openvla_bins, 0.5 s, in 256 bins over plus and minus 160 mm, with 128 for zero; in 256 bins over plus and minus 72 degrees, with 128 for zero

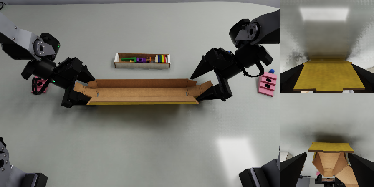R 178 -20 573, -62 48 62, 0 80 -61, 84. L -147 1 587, 71 42 57, -2 -79 62, 71. Camera 471, 0 -62 -78

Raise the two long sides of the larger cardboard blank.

128 129 129 128 128 128 128 128 128 128 128 128 128 192
